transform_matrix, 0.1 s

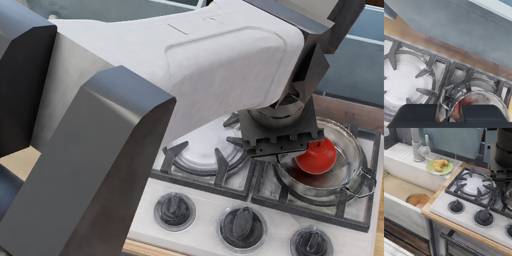R 349 -134 48, 40 1 -91, 34 -93 14, 3. Camera 5 -132 595, 54 15 -83, 28 -96 0
matrix: 0.849 0.339 0.404 0.349 0.367 -0.930 0.010 -0.134 0.379 0.140 -0.915 0.048; gripper: 0.003

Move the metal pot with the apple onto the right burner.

matrix: 0.824 0.348 0.448 0.360 0.387 -0.922 0.005 -0.136 0.415 0.169 -0.894 0.045; gripper: 0.000
